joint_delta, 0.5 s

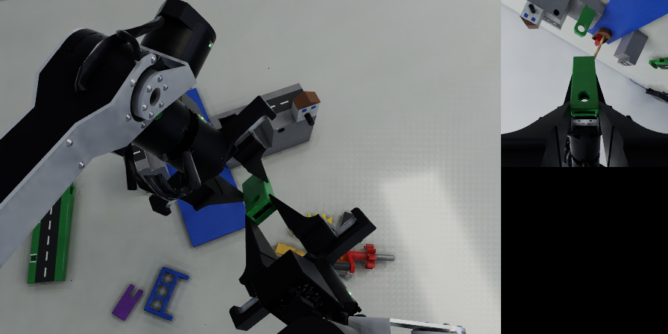R joints 71 71 38 0 54 0, 239 -43 224, 92 21 -33, -34 84 -43, 32. L joints -36 115 106 -69 31 -58, 284 -39 195, -17 -52 -84, -34 83 -44, 32. Camera 109 2 636, 41 -9 -91, -22 -98 0

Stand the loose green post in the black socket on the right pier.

R500501502496501498468 L500500500500501500514
